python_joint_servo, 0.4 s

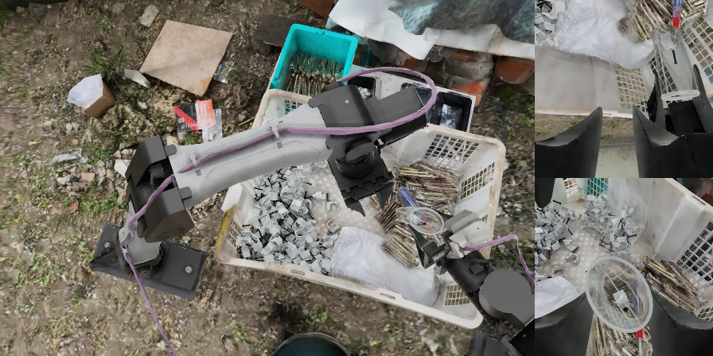R joints 57 74 7 51 10 2, 196 -114 405, 65 71 -27, 74 -68 1, 46. L joints -53 121 110 -74 15 -88, 193 -16 460, -16 -21 -96, 57 -82 9, 28. Camera 58 16 1224, 17 18 -97, 27 -95 -13
right.servo_j([1.002, 1.285, 0.124, 0.888, 0.175, 0.040])
right.gripper.move(0.046)
left.servo_j([-0.927, 2.112, 1.917, -1.300, 0.256, -1.534])
left.gripper.move(0.028)

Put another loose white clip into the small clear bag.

right.gripper.move(0.045)
left.servo_j([-1.081, 1.927, 1.590, -1.120, -0.360, -1.391])
left.gripper.move(0.039)
